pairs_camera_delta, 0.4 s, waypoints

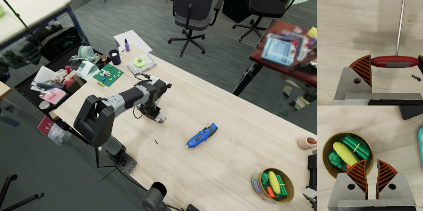R 549 342 529, 25 19 95, 64 70 -32, 19. L -42 67 815, 1 49 87, 86 44 -25, 84. Camera 807, 0 -49 -87

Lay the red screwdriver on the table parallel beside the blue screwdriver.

R: position x=+0 y=+0 z=+0 grip=+1 | L: position x=+146 y=+20 z=-9 rotation rx=+1.9 ry=+11.3 rz=+16.2 grip=-41
